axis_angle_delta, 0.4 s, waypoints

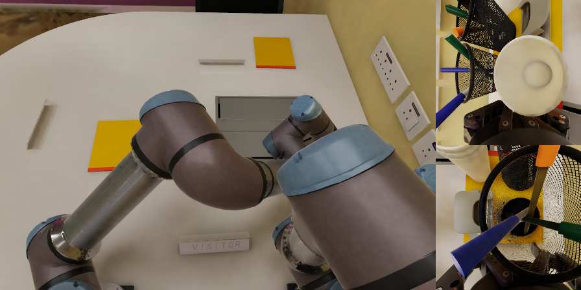R 238 -470 30, 3 0 -100, 0 -100 0, 88. L 472 -453 43, -1 -64 -76, 0 76 -64, 0. Camera -10 5 857, 53 -3 -85, -2 -100 3

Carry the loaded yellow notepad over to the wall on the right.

right position: -0.6 -3.1 -1.2; rotation: -0.13 -0.15 -0.98 3.5
left position: -1.5 -4.6 -1.4; rotation: 0.00 0.11 -0.99 4.5
